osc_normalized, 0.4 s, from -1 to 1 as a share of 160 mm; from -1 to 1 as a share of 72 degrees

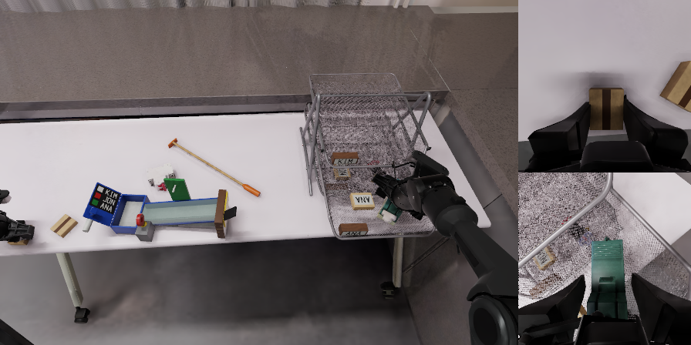R 371 -370 129, 45 -22 -86, -60 -79 -11, 62. L 362 607 14, 24 -1 -97, -5 -100 0, 42. Camera 7 -2 773, 57 -4 -82, -4 -100 1

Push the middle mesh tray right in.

[-0.056, 0.030, 0.285, -0.004, -0.011, 0.002, -0.27, 0.000, 0.000, 0.000, 0.000, 0.000, 0.000, 0.29]
